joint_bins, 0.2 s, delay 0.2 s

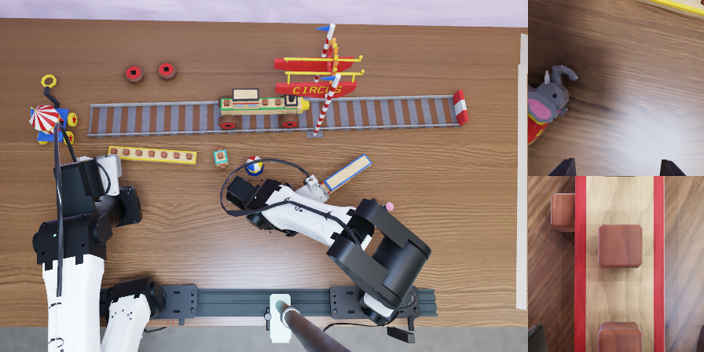R joints 53 108 59 -52 27 112, 218 -84 32, 26 -41 -87, -83 -56 1, 60. L joints 10 52 46 -59 0 0, 204 290 170, 42 7 -91, 19 -98 2, 39. Camera 40 21 912, 28 -2 -96, 0 -100 2

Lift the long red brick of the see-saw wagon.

128 128 128 129 128 129 52 128 128 128 128 128 128 103
